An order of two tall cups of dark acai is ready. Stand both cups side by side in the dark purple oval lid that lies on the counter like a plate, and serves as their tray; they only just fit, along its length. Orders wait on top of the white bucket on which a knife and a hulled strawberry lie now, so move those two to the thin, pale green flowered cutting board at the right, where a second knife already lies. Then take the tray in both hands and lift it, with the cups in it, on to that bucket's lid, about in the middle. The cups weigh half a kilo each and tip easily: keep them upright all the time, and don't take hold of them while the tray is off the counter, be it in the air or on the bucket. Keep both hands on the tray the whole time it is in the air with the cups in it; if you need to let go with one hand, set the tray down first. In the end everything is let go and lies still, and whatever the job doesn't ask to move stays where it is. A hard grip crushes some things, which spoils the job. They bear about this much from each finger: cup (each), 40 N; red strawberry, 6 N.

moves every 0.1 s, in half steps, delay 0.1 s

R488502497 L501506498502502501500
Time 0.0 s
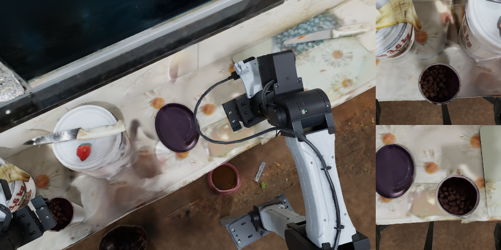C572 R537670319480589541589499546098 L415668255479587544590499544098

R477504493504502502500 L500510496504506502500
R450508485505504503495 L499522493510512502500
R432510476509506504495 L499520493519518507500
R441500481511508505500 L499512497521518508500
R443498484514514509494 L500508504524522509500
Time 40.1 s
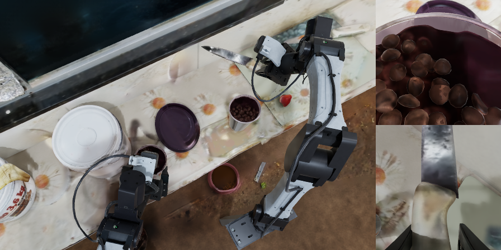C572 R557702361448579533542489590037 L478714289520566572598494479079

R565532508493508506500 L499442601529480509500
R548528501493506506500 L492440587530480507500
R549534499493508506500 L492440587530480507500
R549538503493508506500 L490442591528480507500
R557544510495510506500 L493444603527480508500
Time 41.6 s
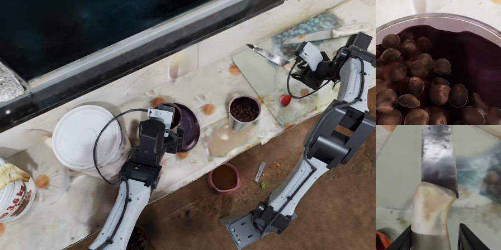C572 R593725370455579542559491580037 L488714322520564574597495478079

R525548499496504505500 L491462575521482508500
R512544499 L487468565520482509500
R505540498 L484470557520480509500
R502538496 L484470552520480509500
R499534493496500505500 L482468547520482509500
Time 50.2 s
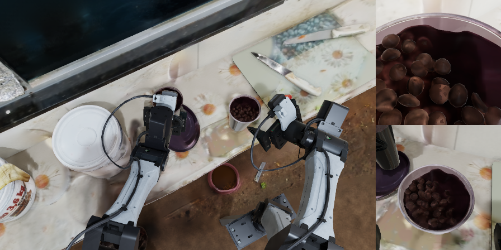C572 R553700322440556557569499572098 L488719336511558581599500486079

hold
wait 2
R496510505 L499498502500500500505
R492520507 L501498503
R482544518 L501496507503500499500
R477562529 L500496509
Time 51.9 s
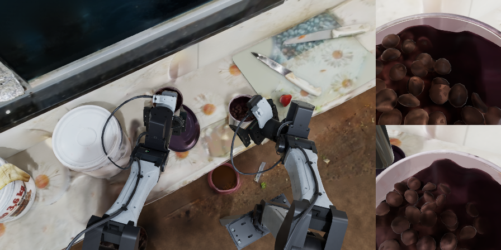C572 R543717329438554557568500574098 L488719336511557581599500486079

R510512507498504495495 L501510512503500499520
R510512507498504495495 L501510507502500501520
R508510506497504496490 L499518502497500501513
R507506503499502497490 L497540488485500504500
R505502503501502498490 L494548484482500505500
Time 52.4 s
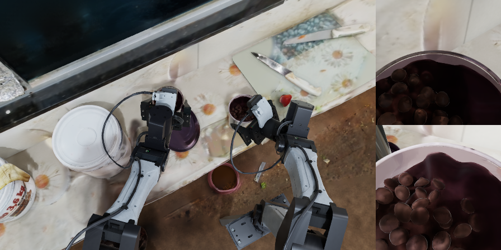C572 R544719330440556557569500573086 L489714340513548587599499486098

R504500502501502498490 L497548483480500504500
R500500500500500500490 L495542482482500505500
R499500497499500502490 L496532485485500504500
R499500497499500502495 L497520488489500504500
R499500497499500502495 L499512493495500502500
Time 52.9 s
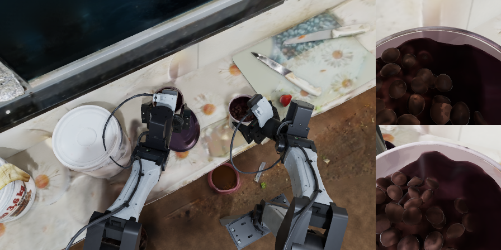C572 R544719330441556558569499572080 L489718338512553584599500486098

R499492497499500502495 L497508488
R499482497499500502505 L495504482
R499460497 L495494460
R499438497 L490486438
R497420501 L486478414495502502495
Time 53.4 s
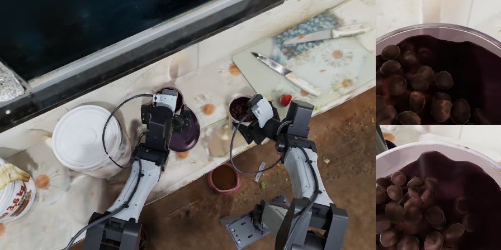C572 R544719329441557557570501572080 L488719336512555583599500486098

R497406507508498502500 L486462409500502500495
R496400518517496501500 L491448425507502499500
R498402523521496501500 L489452424510506498490
R498412523523496502500 L486464422507510499495
R496418522523496502500 L482472416505512498490
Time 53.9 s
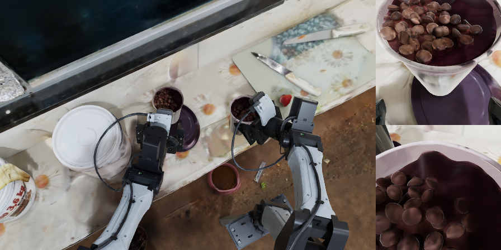C572 R544713327442562553571506571080 L485717319512558580599500485087

R496424522524494500500 L483468419507514499490
R497426525526494501500 L479468417507516499490
R498426528529496500500 L475476417507516499490
R497428530529494500500 L484482441504512500490
R495428529529494500500 L489486448504512500490
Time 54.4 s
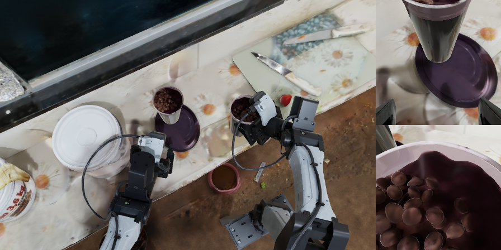C572 R544712326442563552571508570080 L480713302518558580597500478067

R497428530529494500500 L492490452503512499490
R496434527526494501500 L486494445503512499490
R495452520521494503500 L487490452503510499490
R493474510512496503500 L492488461504510500490
R494492504505496503500 L495490469504508500490
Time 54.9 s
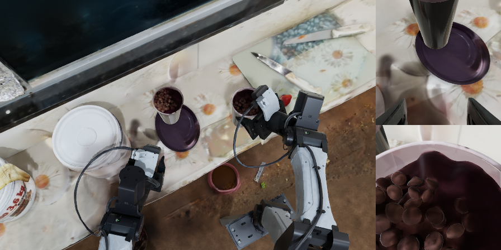C572 R544704329441557557570500572080 L478712294522558578596500473049

R497498501 L494494471503508499490
L493496472503506499490
L495494473503506499490
L495494473504506500490
L496494476504506500490
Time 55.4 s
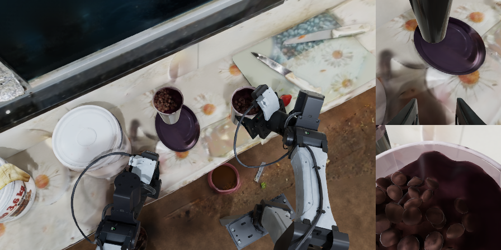C572 R544703329440556557569500573080 L477712290524558578596500471032

L495494482504506500491
L497494488503504499495
L498494490
L499494493
L499492493505502498500
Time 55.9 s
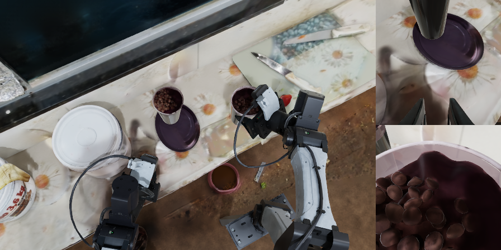C572 R544703330440556557569499573080 L477712289524559577595500470022

L500490496507502499500
L500492496505502498500
L500492500
L499494502
L501494503
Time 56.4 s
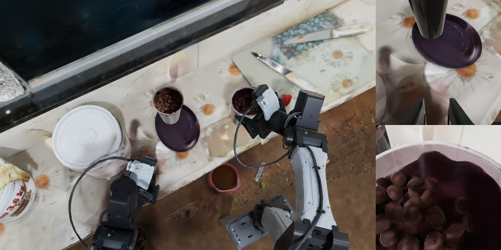C572 R544703330440556557569499573080 L477712287526558577595500469022

L501496503
L501496503
hold
hold
hold
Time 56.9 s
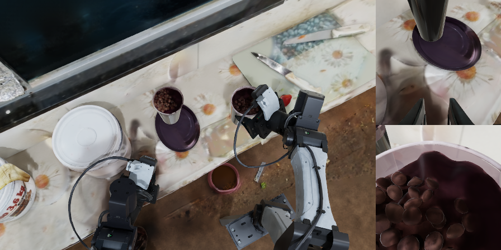C572 R544703330440556557569499573080 L477711288526557578595500469022

hold
R489504495
R480504491
R456506481500496500500
R437508470500496500500
R423508466500496500500
R425508467499500502500
R440508478500504500500
